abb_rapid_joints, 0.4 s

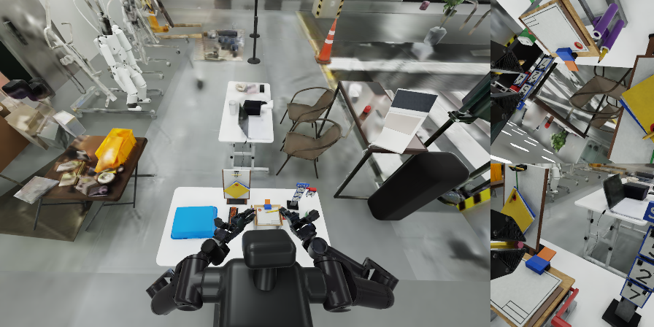R joints 2 -61 36 -133 -124 -25 -33, 435 -170 307, 72 33 -61, -49 -39 -78, 8. L joints 7 37 -34 -128 138 -14 23, 409 8 321, 66 -66 -37, 57 12 81, 25. Camera -81 67 1420, 62 -1 -79, 1 -100 2
T_ROB_R: MoveAbsJ [2.2,-60.6,35.9,-133.2,-123.5,-25.2,-33.2], vmax, fine, tool0;
T_ROB_R: g_MoveTo 8.3;
T_ROB_L: MoveAbsJ [6.9,37.0,-34.0,-127.7,138.1,-14.4,23.0], vmax, fine, tool0;
T_ROB_L: g_MoveTo 25.3;

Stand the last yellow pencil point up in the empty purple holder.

T_ROB_R: MoveAbsJ [2.6,-54.2,35.9,-136.4,-125.7,-28.3,-36.1], vmax, fine, tool0;
T_ROB_R: g_MoveTo 0.0;
T_ROB_L: MoveAbsJ [8.8,35.9,-32.2,-128.2,138.0,-13.2,23.4], vmax, fine, tool0;
T_ROB_L: g_MoveTo 26.3;
